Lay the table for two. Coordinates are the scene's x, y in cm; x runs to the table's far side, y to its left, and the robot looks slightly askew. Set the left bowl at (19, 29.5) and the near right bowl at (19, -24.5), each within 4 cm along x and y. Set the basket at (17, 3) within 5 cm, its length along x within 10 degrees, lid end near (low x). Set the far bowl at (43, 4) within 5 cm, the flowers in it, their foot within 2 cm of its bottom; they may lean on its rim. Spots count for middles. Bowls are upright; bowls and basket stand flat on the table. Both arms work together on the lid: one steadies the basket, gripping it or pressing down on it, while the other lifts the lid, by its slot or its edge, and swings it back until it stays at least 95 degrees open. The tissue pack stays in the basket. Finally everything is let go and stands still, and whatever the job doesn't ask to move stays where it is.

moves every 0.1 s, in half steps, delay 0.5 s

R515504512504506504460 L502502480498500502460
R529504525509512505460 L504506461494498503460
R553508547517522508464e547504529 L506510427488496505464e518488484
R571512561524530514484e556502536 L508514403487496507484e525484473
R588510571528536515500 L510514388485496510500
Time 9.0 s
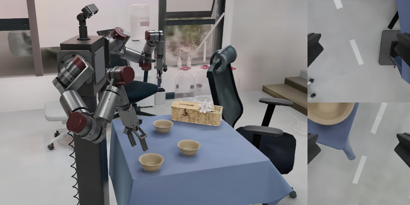C520 R486679582530595498556481419083e445635539 L510678813499600499491499400082e487631853

R595512582530538517500 L509516374483496510500
R596514586530538517500 L510516368483496510500
R596514586530540517500 L510516368483496512500
R596514588532540517500 L508516368481496512500
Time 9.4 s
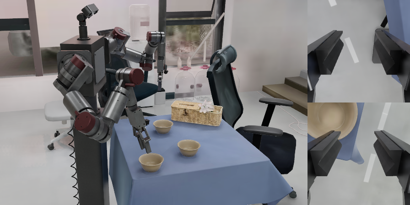C520 R496682589524597504542494410037e452637545 L511680799495600492493492401036e491631848

R596514588532540517500 L508518368481496510500
R583510578528534515500 L508518370483496510500
R572506571524530514500 L508516370483496512500
R552502553517522510500e526494556 L506514383485496510500
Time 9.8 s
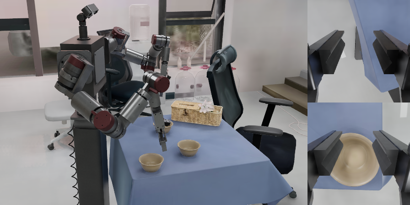C520 R516686605515597519511518402037e464639557 L512684773487597480497479402036e496633836

R534498539513512507500e517498544 L505514397487496509500
R513496525508504503500 L504510427491498507500
R501494514 L503506451494498505500
R499494508 L502504478
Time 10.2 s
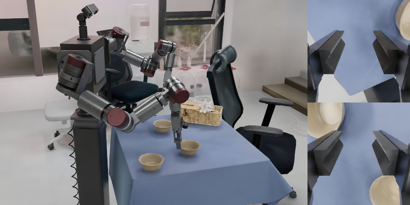C520 R534690619512593534481536409037e472639569 L514687746480592467502466406036e499635822

R499494506 L501502494
R499492506
R500496504
hold
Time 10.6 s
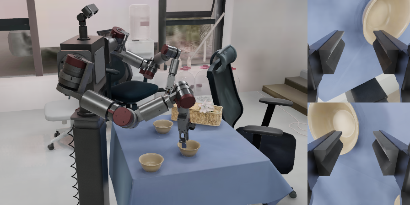C520 R539691623511592538474540412037e475638575 L515689730476588459506460409036e500636812

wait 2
R503514506 L499516492
R507530511 L497532486
R508544517 L494546481
R508552521 L492556477
R506554521 L487554475
R504550522 L486550477
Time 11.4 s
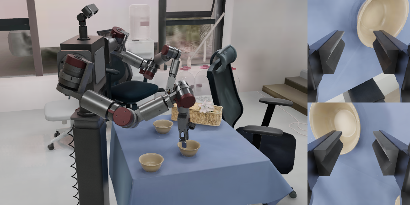C520 R539690624512591539475540412037e474638576 L516690728477588459506459409036e499637810

R502540518e493518527 L488542481
R501534514e495516525 L489534487
R499520510 L493518493
R498506504 L498506498
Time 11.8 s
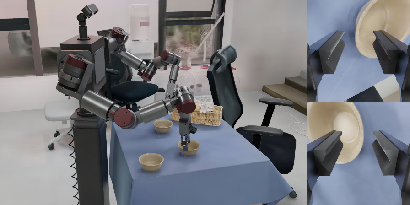C520 R541700628512591539475541412037e474641579 L515700724477588459506459409036e497640808

hold
hold
hold
R500502500500500500464 L500500500500500500464
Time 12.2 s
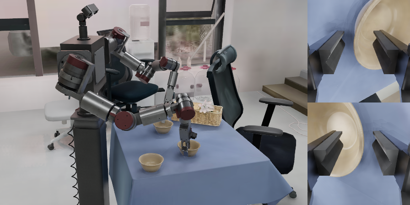C520 R542707631511591539475540412037e473644582 L513707721477588459506459409036e495643806

R500500500500500500464 L500500500500500500464
R500500500500500500477 L500500500500500500477
hold
hold
hold
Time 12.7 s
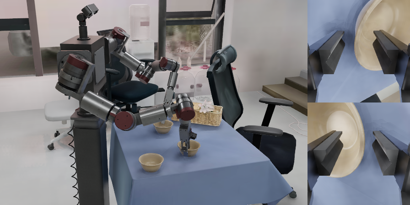C520 R542707631511591539475540412024e473644582 L513707721477588459506459409023e495643806

hold
R500482498 L500484500
R502464496 L500468502
R477458508500496500497 L495458525500498498496
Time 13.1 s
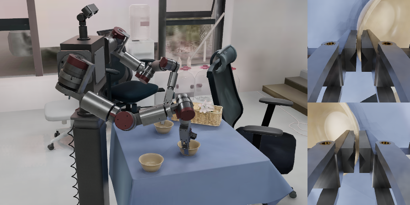C520 R542707631511591539475540412004e473644582 L513707721477588459506459409004e495643806

R450456519500494500498 L487454546498494498496
R419478535500488500498 L478476577500492500496
R398498545500484500498 L467498602500490500496
R388506548500484500498 L462506613500488500496
R388506548500484500498e456548517 L462508613502488502496
R389506550500484500498e458544521 L461506611502488502496
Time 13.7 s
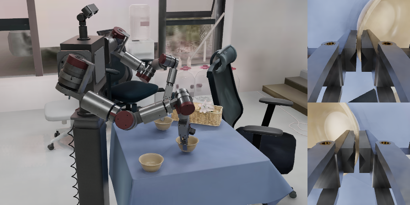C520 R537699633510592539477540411004e472645582 L511699725478588458508459409004e495643812

R387504552500484502497 L463506608500488500496
R387504550500484502498 L469518590502490502496
R389504550500484500498 L475530569502492502496
R389504552500482500498 L486536536
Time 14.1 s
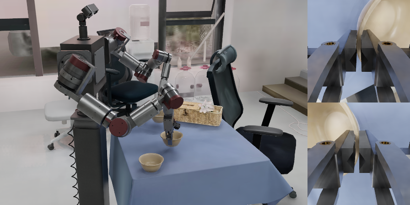C520 R515698642506591540487540409004e464652582 L504699746481588457514459410004e487647831

R389502552500484500498 L494540515
R406510544500486500498 L496530502
R423520536500488500498e474516501 L500520500
R458532519e478512482 L498510500
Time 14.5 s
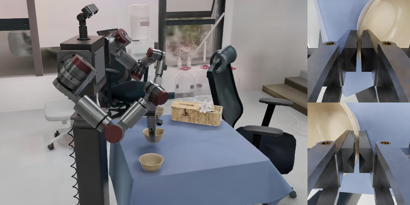C520 R493698653502592540496540409004e457660587 L497701763484588456521459411004e477649846

R486540503 L498504500
R498534498
R498524498
R500512498
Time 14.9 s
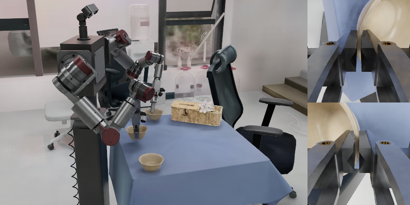C520 R473700662498592540505540409004e450665591 L497707765484588456521459411004e472650850

R500504498
hold
hold
R500500500500500500533 L500498500500500500540
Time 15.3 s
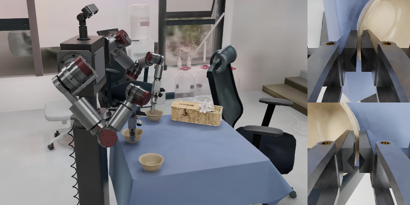C520 R471706663498591541507541409004e447666588 L497707765484588456521459411004e471650850

R500498500500500500533 L500498502500500500540
R501482492500500500525 L503482510500500500540
R503466486500500500507 L506466517500500500533
R505446471 L521442526502494500520
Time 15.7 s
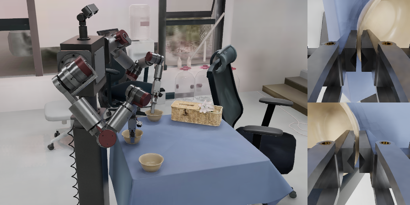C520 R471707663498591541506541409004e446667588 L497707765484588456521459411004e471650850

R508432457 L532426533502490502510
R522448427501502494500e526470439 L567428521509474507500
R532470404501504490500e503472399 L597436508513456513500
R538488383499506490500 L614438494515452510500
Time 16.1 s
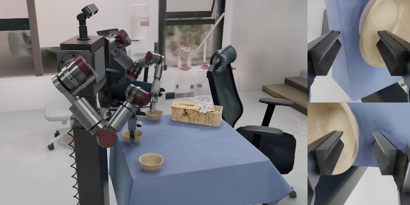C520 R471704661497592540506540409035e448665587 L497705767483588456521460411056e473648850

R538496379499506490500 L618442492517448512500
R535498378499508490500 L620442489517448512500
R534498380499508490500 L618442490517448512500
R533500378499508492500e427458399 L618442490518446514500
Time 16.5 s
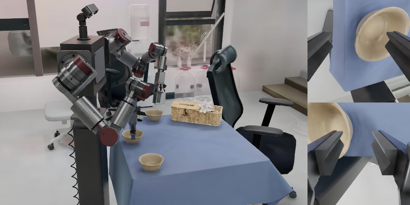C520 R475693648501591541506541409035e451661578 L509691772486590459542468415065e483641848

R533500378499508492500e422452408 L618442490516446514500
R531500378499508490500 L599458487513456511500
R530500380499508492500 L583474489513462509500
R525500395499508494500 L546502493507478505500
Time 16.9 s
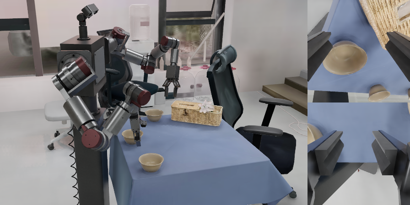C520 R483692624510590541508541409035e441655557 L533681771491594467575485436065e498629835

R521500411499506494500 L515520492
R514502438 L502518498
R508502459500504500500 L498506500
R504500481
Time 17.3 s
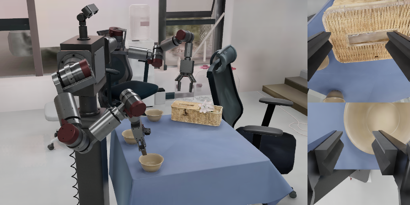C520 R490691600519589541508540409036e428647541 L553675771491596475594500466065e507616820

R499500494
hold
hold
R503514506 L497504488
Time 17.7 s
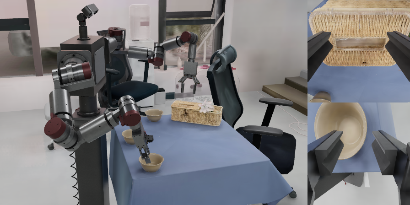C520 R494691586522589540507540409036e420642536 L555677770491596475595500468065e509613816

R505530512 L493512475
R508542517 L490520459
R510548521 L486526447
R510548523 L487534455
R510546523 L490538467
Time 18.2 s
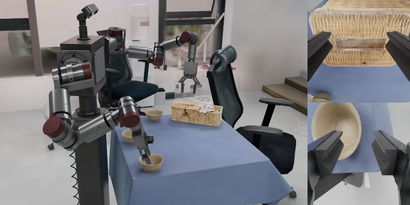C520 R495691586523589540507540409036e420642536 L555677769492596475595500468065e508613815

R508536519 L495536486
R508528517 L498530496
R505516510 L498516500
R500504504 L498506500
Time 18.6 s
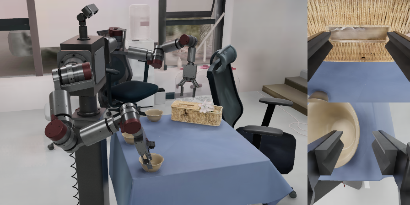C520 R496701589523589540506540408036e419646539 L553682760492596475595500468065e508616812

hold
hold
hold
hold
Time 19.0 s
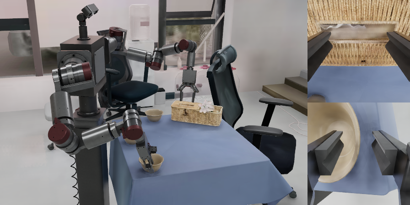C520 R498707592523589540506540409036e420649542 L553688758491596475595500468065e507619810

R500500500500500500465 L500512498
R500500500500500500465 L500524496
R502480500500500500477 L498532496
R502460502 L497536494
R537458512500504498500 L497534494
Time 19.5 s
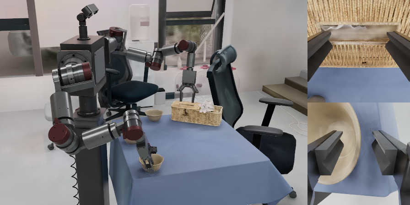C520 R498707592523589540506540409036e420649542 L552688758491596475595500468065e507620810

R573462520500506498500 L495532492
R606474533500508498497 L495518488
R625486541502508498497 L493506487
R632490546502508496497 L489500475
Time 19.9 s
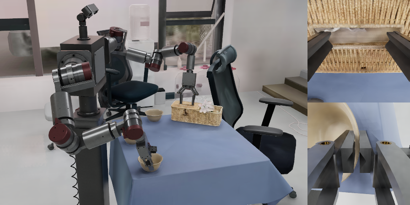C520 R498704592522589541506540409004e424650543 L553693757492596474595499468065e506622810

R630492547500510498497 L486500463498498500500
R628492547500510498497 L480500446
R630490547502510498497 L475500436498498500500
R615498542502508498497 L472500427496496500500
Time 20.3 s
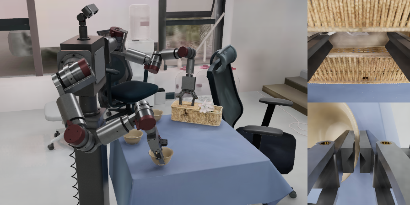C520 R516700597525589539500540408004e440650549 L552698755492596475595500468065e505624808

R599502538502508498497 L472500427
R557522524 L472500427498498500500
R522536514 L472500425496496500500
R502536504 L470500425496496500500
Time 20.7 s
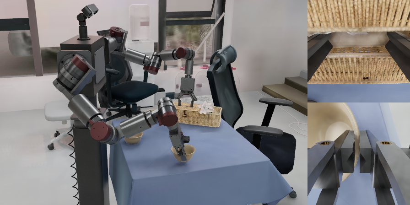C520 R542700605528589536493540409004e459647562 L548698746492596474596500471065e505625804

R498528502 L470500425496496500500
R500514500 L466500427496496500500
R500504500 L462500430
L455500434496498500500
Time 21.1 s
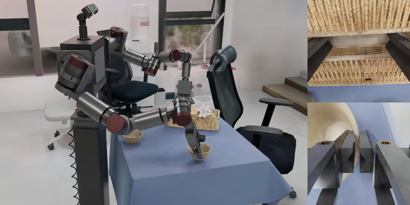C520 R556704610531588536490541409004e468644571 L543698730492595471597500475065e503627797

L447500439494496501500
L444502444496496502500
Re499504512 L444502444496496502500
Re499504512 L444500442496496500500
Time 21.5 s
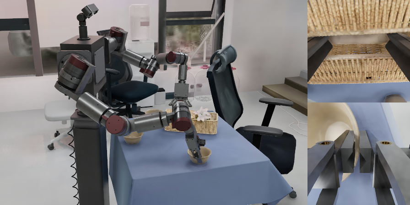C520 R556707610531588536490541409004e468645572 L537698716494595469598500479065e501628790

R498504500 L444502444494496501500
L454502443490488505500
L464504442489482511500
L478504444491484511500
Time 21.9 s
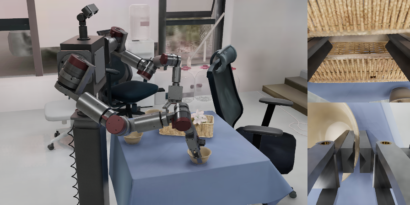C520 R556707610531588536490541409004e468645572 L526698704494594466599500483065e498631785

L486502445493488507500
L494502458496494504500
L497500470
L498496484
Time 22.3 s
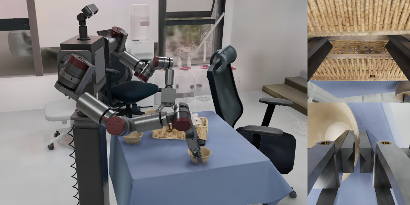C520 R556707610531588536490541409004e468646573 L517698692494591460600503492065e494634781

L497496492
hold
hold
hold
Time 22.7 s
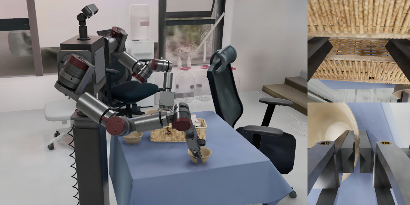C520 R556707610531588536490541409004e468646573 L515699683493590457600507498065e492634777

hold
R498498500500500500531 L503492508500502500500
R498498500500500500531 L505482514500506500500
R495484494500500500523 L508464521
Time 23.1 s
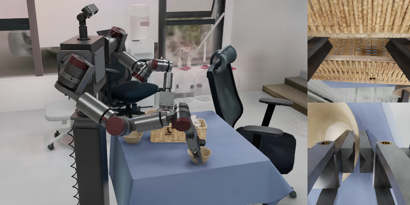C520 R556707610531588536490541409004e468646573 L515699683493590457600507498065e492633776

R491468487500500500505 L509448525
R482444484498500498500 L504444540498506496500
R476426482496500498500 L501444552497512492500
R472424519481502494500 L494446579497526488500
R470424555469504489500 L488442598494536485500
R469430584462500486500 L487442608494538483500
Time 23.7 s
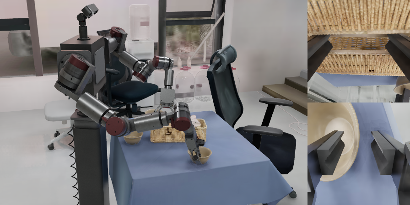C520 R554705609529589536490540409033e468645572 L515692686491590457600507495065e494632779

R471434592460500484500 L486444612496540482500
R477442587466498485500e537484607 L484458618494542481500e506514576
R480446577473498489500e529480607 L483472622494546479500e499522583
R484464558481500494500 L479500625494546481500
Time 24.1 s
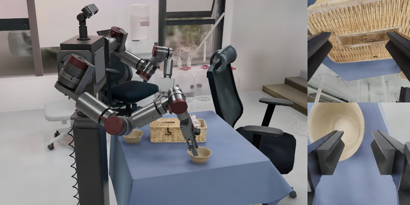C520 R548690612533591524488529405033e470643574 L513679700491589455597498476065e499632789

R490474541487498495500 L481516625494544481500
R496484519494500497500 L481536623496542482500
R498494504e494506523 L481548621496542482500
R500498502e490512521 L480560617496538484500
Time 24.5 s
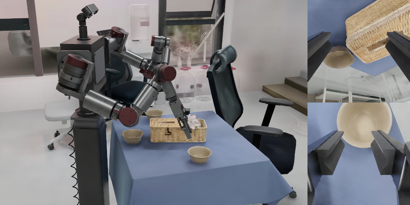C520 R543679628541591500489505401033e476641590 L509670724489588455582482445065e500635807

R496502504 L480568613496536484500
L480564599497532486500
L481558586497526490500
L486544562499518494500
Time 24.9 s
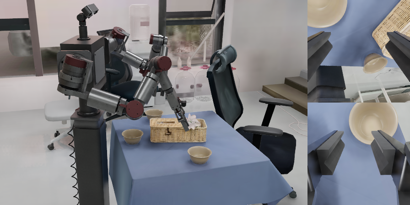C520 R542675632544590495489499401033e478639599 L505675748486588455553468422065e494641826

Re490512519 L490530541500510498500
Re490512519 L496514521
R498502502 L499506508
R500500500
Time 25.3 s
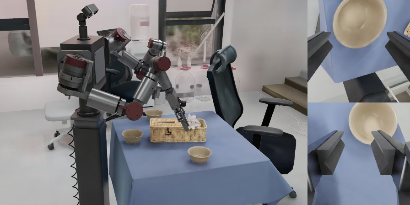C520 R542675633543590495489499401033e477640602 L501687768485588455526460412065e482647843

hold
hold
hold
hold
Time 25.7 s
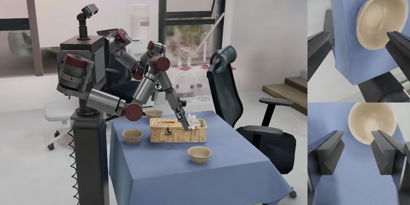C520 R542675633543590495489500401033e476641603 L500691773484588455521459411065e476648848

hold
L497516492500500500470
L495530486500500500470
L492542481500500500480
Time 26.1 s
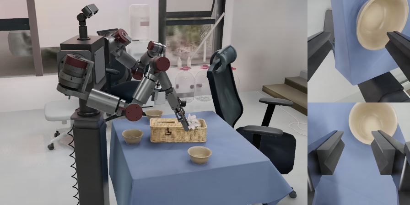C520 R542675633544590495489500401033e476641603 L500691773484588455521459411065e476648848

L490550477
L487552475
L487548475
L490538481
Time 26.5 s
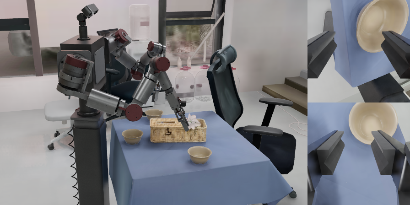C520 R542675633543590495489500401033e476641603 L500693772484588455521459411039e475650848

L492532485
L495518490
L496506496
hold
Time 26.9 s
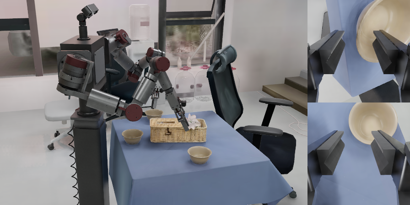C520 R542675633543590495489500401033e476641603 L499703767485588455521459411036e471653846

hold
hold
L500500500500500500464
L500500500500500500464
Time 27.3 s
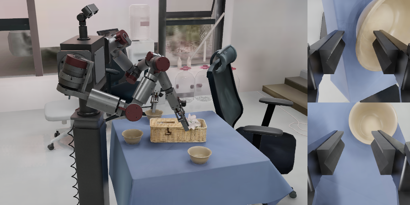C520 R542675633543590495489500401033e476641603 L498707765485588455521459411036e470655845

L500500500500500500477
hold
hold
hold
L500482500
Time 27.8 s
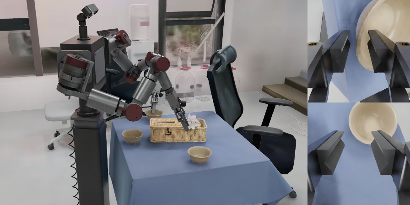C520 R542675633543590495489500401033e476641603 L498707765484588455521459411005e470655845

L500466500
L528458499500512500496
L554456500500522500496
L590470498500530498496
L610488498500540498496
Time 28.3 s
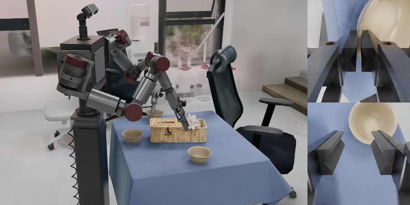C520 R542675633543590495489500401033e476641603 L497707766484588456522459411005e472654844

L598504496500532498496
L580512494500524498496
L542526496500514500496
L515530494
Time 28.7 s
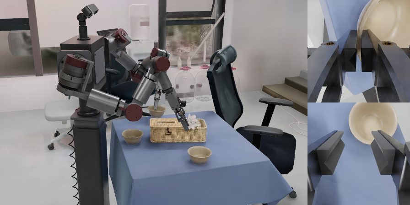C520 R542675633543590495489500401033e476641603 L507700767477588459508459409005e482649838

L500528498
L498522500
L500512500
hold
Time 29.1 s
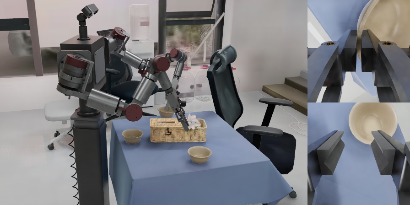C520 R542675633543590495489500401033e476641603 L523703766471588464490459409005e494641829

hold
hold
L500498500500500500532
L500498500500500500532
